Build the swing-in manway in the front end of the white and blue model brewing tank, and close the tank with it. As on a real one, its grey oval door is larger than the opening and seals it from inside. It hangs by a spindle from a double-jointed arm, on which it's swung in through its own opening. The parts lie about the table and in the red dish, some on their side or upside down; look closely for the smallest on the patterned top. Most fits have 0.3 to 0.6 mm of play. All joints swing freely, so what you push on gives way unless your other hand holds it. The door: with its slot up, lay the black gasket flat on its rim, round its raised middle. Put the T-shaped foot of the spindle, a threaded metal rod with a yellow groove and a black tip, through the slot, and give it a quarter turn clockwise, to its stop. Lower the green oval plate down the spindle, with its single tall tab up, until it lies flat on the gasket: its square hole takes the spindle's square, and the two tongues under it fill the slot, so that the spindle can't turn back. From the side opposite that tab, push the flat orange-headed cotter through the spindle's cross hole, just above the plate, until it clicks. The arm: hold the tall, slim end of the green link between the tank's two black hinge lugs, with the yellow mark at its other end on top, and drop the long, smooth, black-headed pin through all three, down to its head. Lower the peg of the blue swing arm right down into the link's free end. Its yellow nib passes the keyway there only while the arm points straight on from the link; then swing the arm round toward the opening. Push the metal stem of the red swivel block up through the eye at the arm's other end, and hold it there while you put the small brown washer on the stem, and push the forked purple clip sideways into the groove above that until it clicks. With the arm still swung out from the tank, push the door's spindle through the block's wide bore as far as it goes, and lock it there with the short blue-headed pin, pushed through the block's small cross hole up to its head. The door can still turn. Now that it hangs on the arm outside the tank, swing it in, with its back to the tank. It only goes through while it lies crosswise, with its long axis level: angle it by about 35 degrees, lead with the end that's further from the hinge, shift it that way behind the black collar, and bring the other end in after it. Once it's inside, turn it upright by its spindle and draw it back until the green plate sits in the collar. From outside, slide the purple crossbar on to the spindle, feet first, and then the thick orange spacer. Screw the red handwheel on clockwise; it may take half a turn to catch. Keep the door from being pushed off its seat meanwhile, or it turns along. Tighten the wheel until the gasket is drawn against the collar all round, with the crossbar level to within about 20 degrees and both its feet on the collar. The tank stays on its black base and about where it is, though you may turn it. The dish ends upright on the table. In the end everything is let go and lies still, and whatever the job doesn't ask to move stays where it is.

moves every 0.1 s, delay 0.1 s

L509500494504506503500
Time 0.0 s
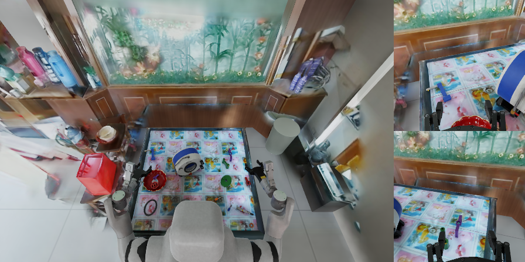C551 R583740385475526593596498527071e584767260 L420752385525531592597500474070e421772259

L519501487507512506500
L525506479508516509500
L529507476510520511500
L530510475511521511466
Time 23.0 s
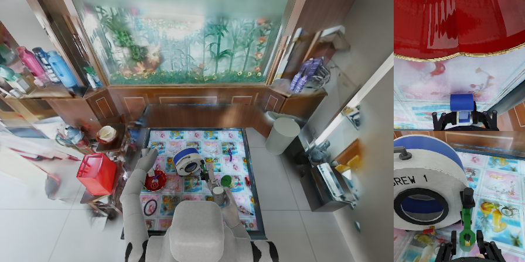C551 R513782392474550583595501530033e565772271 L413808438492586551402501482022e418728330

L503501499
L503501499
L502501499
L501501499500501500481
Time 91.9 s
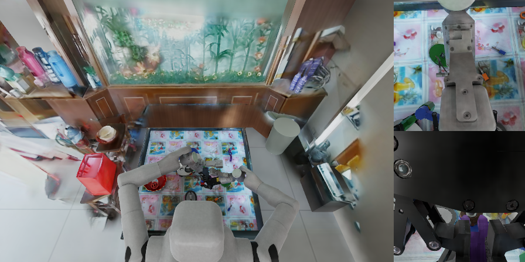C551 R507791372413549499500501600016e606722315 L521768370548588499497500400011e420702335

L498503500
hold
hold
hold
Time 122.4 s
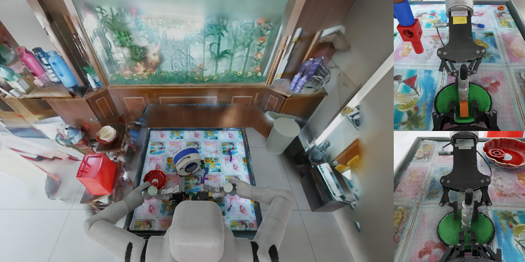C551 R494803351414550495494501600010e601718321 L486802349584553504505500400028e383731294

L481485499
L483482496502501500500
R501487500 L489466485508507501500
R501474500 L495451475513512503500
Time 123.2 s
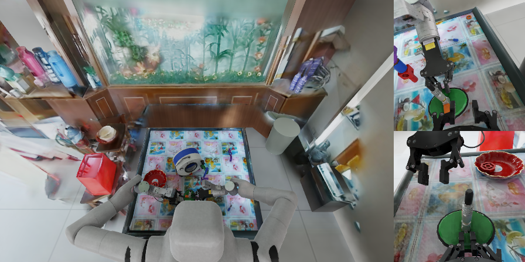C551 R493794353409542499503509600010e604717319 L478774340580559493477520405028e377717288

R495498502483516514491 L513448534517519509500e519509546
R495499499483516514491e506527483 L520456539517520509500e527506557
R495499499482516514491e505527482 L528464537516520508500
R495499499482516514491 L530469537517519509500
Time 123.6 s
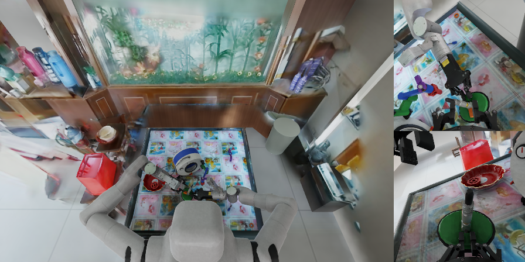C551 R490791355404523513521534592010e606726314 L484756352568572486448535422028e385717305

R493498500482516514491 L530476531516520510500
R492497501482516514491 L528479529516520511500e536447542
R489495502483515515491 L523483526517519512500
R488495504483515516491 L520485524517519512500
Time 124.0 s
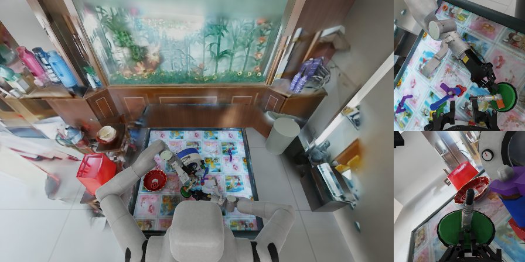C551 R488789358406508533531560573010e605734309 L496748364553583486423541450028e401705324

R487495504483515516491 L519489521516519512500e536458519
R487495504483515515491 L517491521517518512500
R487494503482514515491e489527481 L516493519517518512500
R488493503483514516491e487527480 L516496517516518512500e534473508
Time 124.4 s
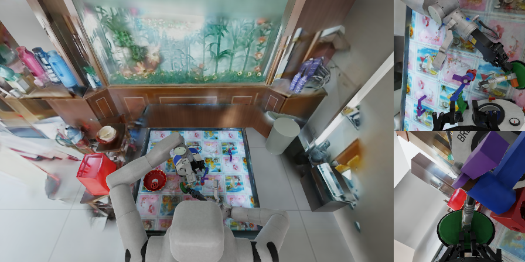C551 R485786363416497554529582549010e601744304 L503744372536593495408535484028e415690331

R489495501483515515491 L515507516515517512500e532476506
R489496500483514514491 L513516516516516512500
R489494499485512514491 L511528513514515511500
R490494500487512512491 L512535509511514510500
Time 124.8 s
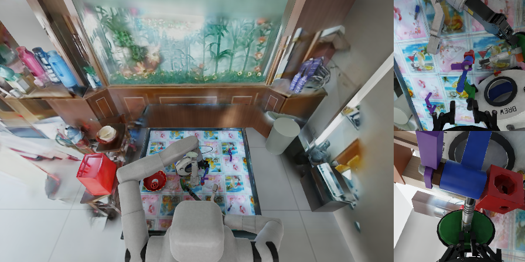C551 R482784366431496572518596523010e595753298 L509748379521597511403520514028e427684334

R491495500489510510491 L510539506509511509500e522498505
R491495499490508510491 L509536504507509507500e520496503
R493496500492507508491 L503528506507507507500
R493496499494506507491 L503524504505506505500
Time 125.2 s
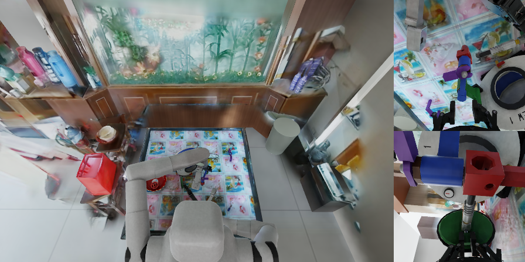C551 R480783367443498582506600506010e589759294 L513762382513597522405505531028e435684336

R495497499496504505491e491509489 L503518502503504503500
R496497498497502503491 L503513501502502502500
R498499498 L502506501
R497498498
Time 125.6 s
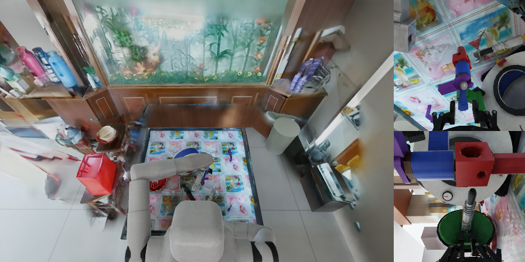C551 R479783368448500585501600500010e586762291 L515769383510596526407500536028e438687337

R498498499
R499499499
hold
hold
R499499499
R499499499
R499498499
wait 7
L500506501
L501512503
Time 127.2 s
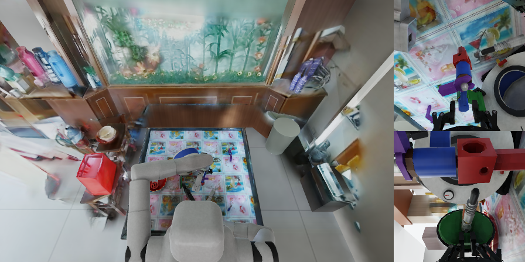C551 R478782367448500585500600500010e586762291 L515769384510596527407500536028e439687337

L501514502
L502508500
L502506500
L502506501
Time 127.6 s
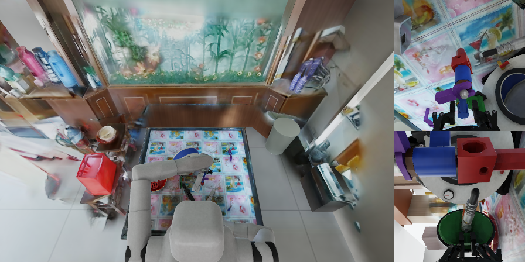C551 R478782367448500585500600500010e586762291 L515773385510596527407500536028e439689337

L501508500
L501508500500501500500
L501505500
L501505500500501500489
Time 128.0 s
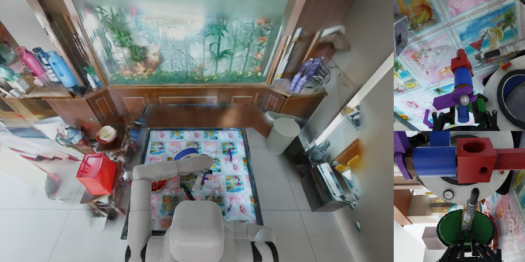C551 R478782367448500585500600500010e586762291 L515776385510596527407500536028e440691338

L502506500500501500489
L501505499499500500490
L501502499500500500495
hold
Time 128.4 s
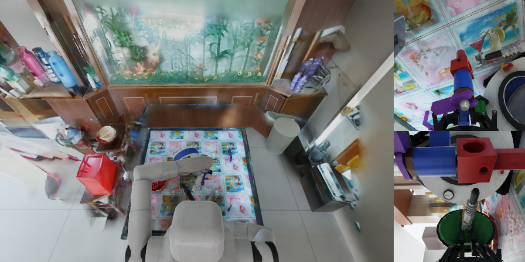C551 R478782367448500585500600500010e586762291 L515777386510596527407500536017e440692338

L501500498
L501500498
hold
L501500499499500500485
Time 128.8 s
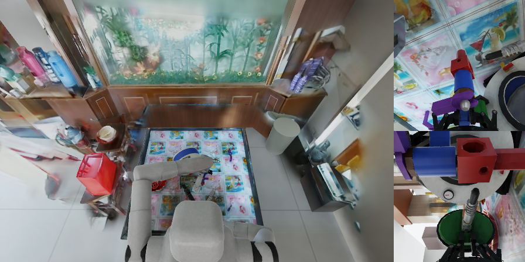C551 R478782367448500585500600500010e586762291 L515777386510596527407500536015e440692338

L501500499499500500485
L500500499500501500490
L500500499500501500490
L500500499500500500490
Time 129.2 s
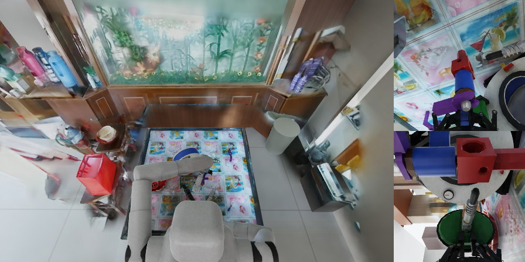C551 R478782367448500585500600500010e586762291 L515777386511596527407500537011e440692338

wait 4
R503500501500500499491
R506500502500501497491
R505500502
R504499501501500498491
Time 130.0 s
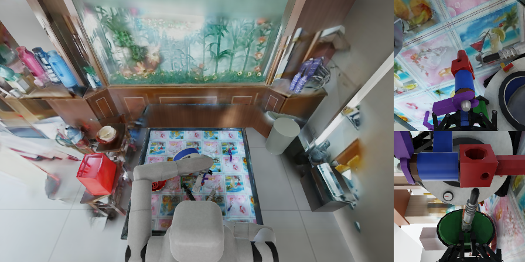C551 R479782367448501586502600500010e587761291 L515777386510596527407500537011e440692338

R506500501500500496491
R506500502500501497491
R505498501
R506500500
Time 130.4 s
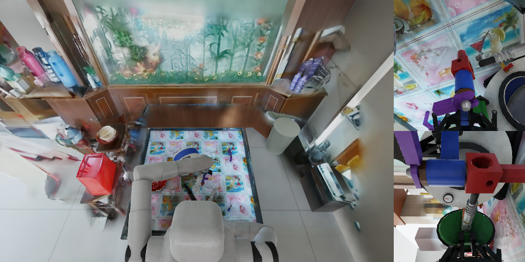C551 R481782368449503586506600500010e588760292 L515777386510596527407500537011e440692338

R508500500
R508501500
R508501500
R508501500
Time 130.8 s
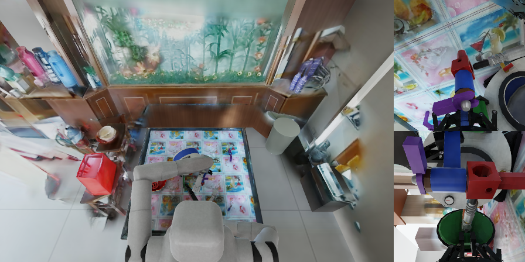C551 R483782368449503586506600501010e590759292 L515777386510596527407500537011e440692338

R508501501
R508501501
R508501500
R508501500
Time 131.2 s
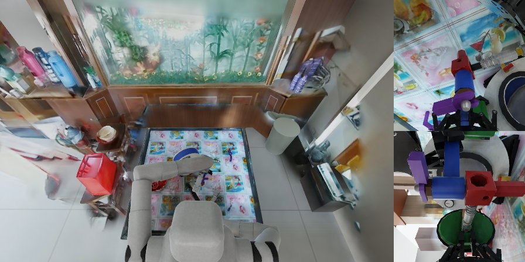C551 R486782368449503586506600501010e593758291 L515777386510596527407500537011e440692338

R508501500
R508501500e506500492
R507501500e505500492
R508502500
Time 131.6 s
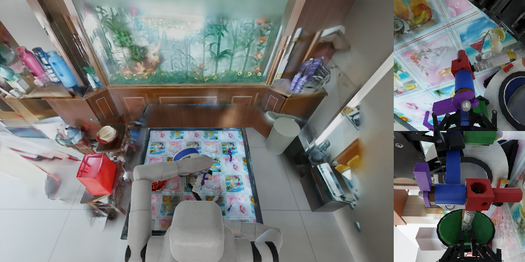C551 R489782368449502586506600501010e595758289 L515777386510596527407500537011e440692338

R508502500
R508501500
R508501500
R508501500
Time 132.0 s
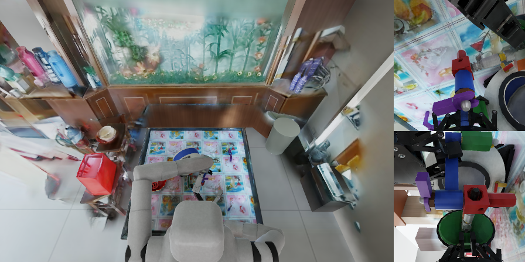C551 R491782368449503586506600501010e597757288 L515777386510596527407500537011e440692338

R508501500
R508501500
R508501500
R508501500
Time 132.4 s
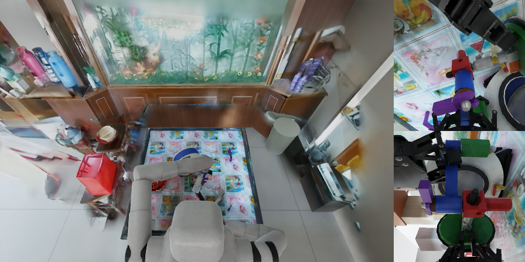C551 R494782368449503586506600501010e599756287 L515777386510596527407500537011e440692338

R508501500
R508501500
R508501500
R508500500
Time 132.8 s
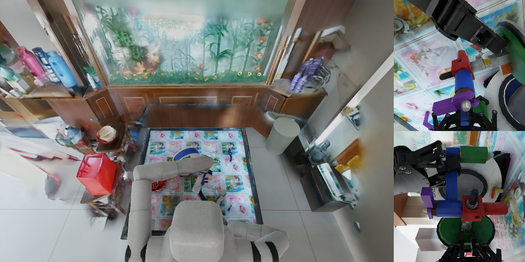C551 R497782368449503586506600501010e601755286 L515777386510596527407500537011e440692338

R508500500
R508501501
R508501501e504500491
R508501500e504500491
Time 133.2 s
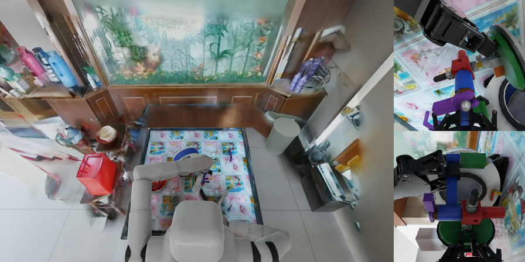C551 R499782368448503586506600501010e603754285 L515777386510596527407500537011e440692338

R509501500
R508501500
R508501500
R508501500
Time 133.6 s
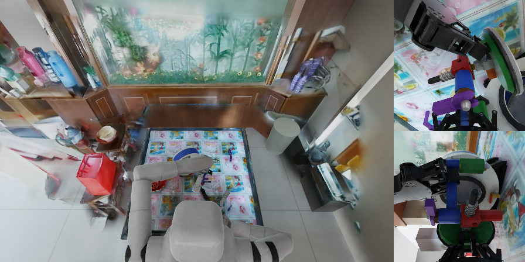C551 R502782368449503586506600501010e604753283 L515777386510596527407500537011e440692338

R508501500
R508501500
R508501500
R505501500
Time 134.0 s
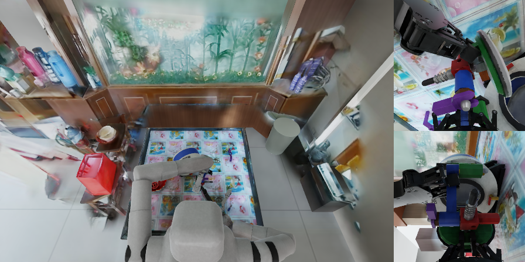C551 R504782368449503586506600501010e606752282 L515777386510596527407500537011e440692338

R503500500
hold
Re500502495
Re499502495
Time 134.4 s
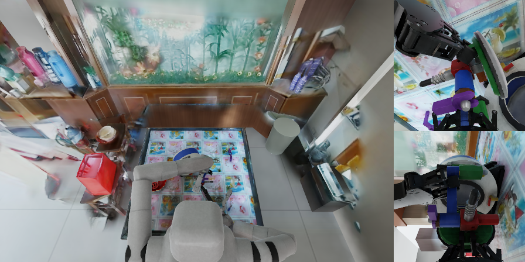C551 R505782367449503586506600501010e606751282 L515777386510596527407500537011e440692338

hold
hold
hold
R501501499500500500517
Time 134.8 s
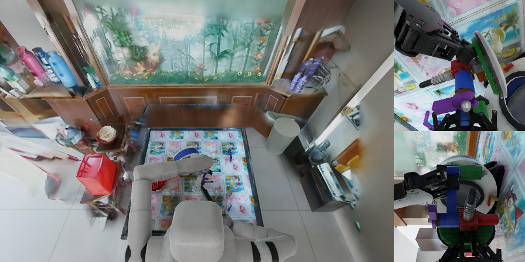C551 R505782367449503586506600500010e606752281 L515777386510596527407500537011e440692338

R502501498500500500517
R502501498500500500514
R501502499
R505501492
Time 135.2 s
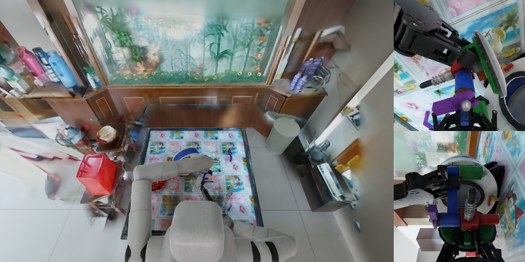C551 R506782367449502586506600501025e607751280 L515777386511596527407500537011e440692338

R510501484
R513502481501499499500
R513502481502497498500
R512498486510491498500
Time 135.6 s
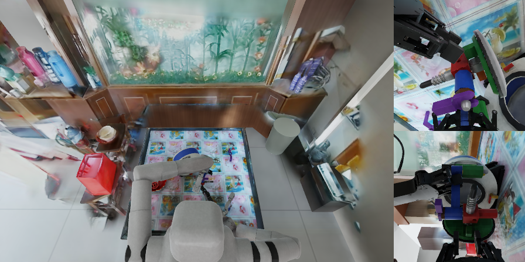C551 R509780362448500585506600503026e610749278 L515777386511596527407500537011e440692338

R512495490517485497500
R515498495519484495500
R515495496520484496500e508489503
R515495496520483495506e505492505
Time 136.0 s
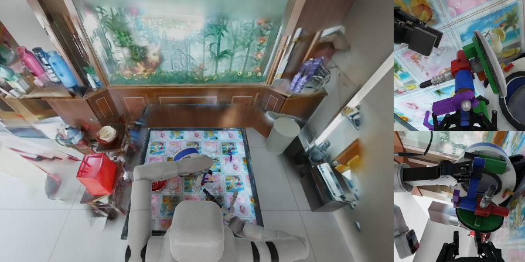C551 R512776357431483570506596529026e615744278 L515777386510596527407500537011e440692338

R516497498520484494506
R516499499519484492500
R515501499518484491500
R515504498517484488500
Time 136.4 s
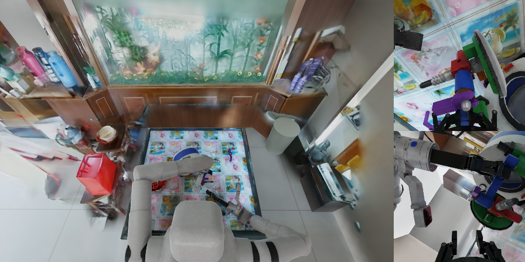C551 R517774353414474543503583556031e616741281 L515777386510596527407500537011e440692338

R515507498517484486500
R516507499517485485500
R515508499516485485500
R515507498516485485500
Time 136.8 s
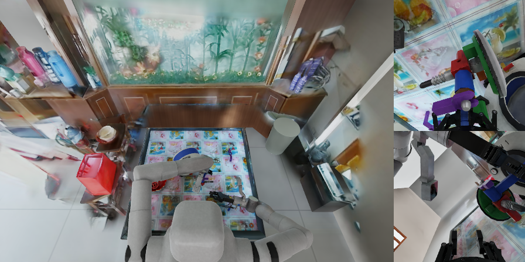C551 R522777350402485515502567575031e617736287 L515777386510596527407500537011e440692338

R515507499517485485500
R515507499517485485500
R515506499516485485500
R515506498516485485500
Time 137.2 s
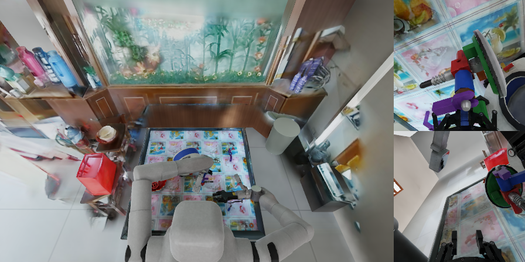C551 R527781347401507491495548588031e618731293 L515777386510596527407500537011e440692338

R515506498516485485500
R514506498516484485500
R514505497517484486500
R513504497517484486500
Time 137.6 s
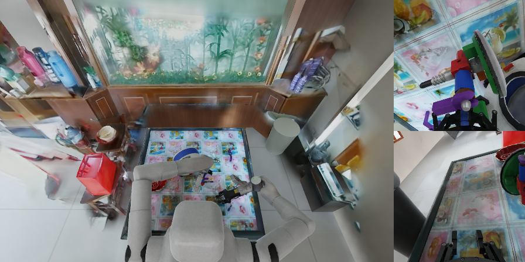C551 R533785344410534473483529594031e618726297 L515777386510596527407500537011e440692338

R514505496516484485500
R513505497516485486500
R513505497516485486500
R514505496516484486500
